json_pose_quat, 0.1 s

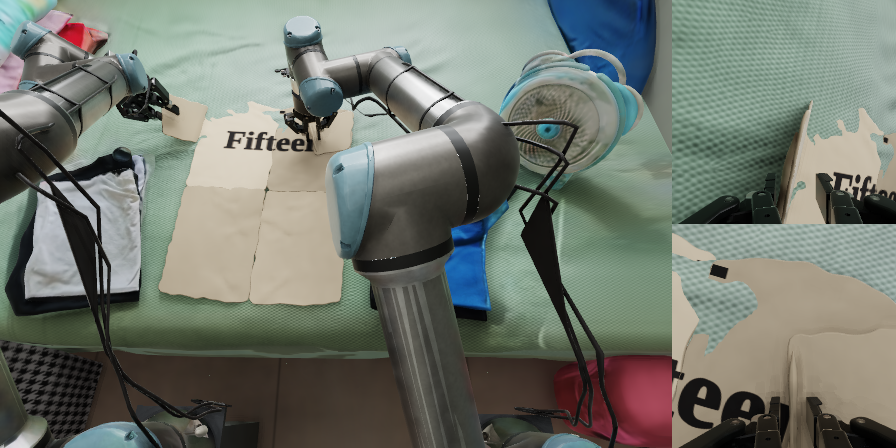R 738 87 22, 1 0 -100, 25 -97 1, 25. L 760 457 73, 15 -55 -82, 22 -79 57, 36. Camera 79 0 814, 45 2 -89, 2 -100 -1
{"right": {"position": [0.738, 0.087, 0.022], "rotation": [0.002, 0.992, 0.126, 0.004], "gripper": 0.025}, "left": {"position": [0.760, 0.457, 0.073], "rotation": [0.294, 0.946, 0.130, 0.039], "gripper": 0.036}}

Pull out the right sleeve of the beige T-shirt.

{"right": {"position": [0.738, 0.087, 0.021], "rotation": [0.003, 0.992, 0.127, 0.003]}}
